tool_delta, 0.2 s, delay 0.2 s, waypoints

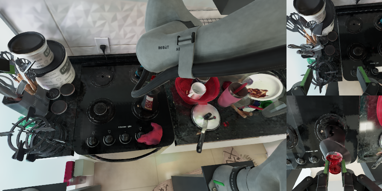R 65 528 347, 1 99 -11, 100 -1 5, 27. L -375 322 239, -5 87 48, 100 1 7, 91. Camera 790, 4 88 48, 100 -5 0

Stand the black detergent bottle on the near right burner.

R503500500500501500473
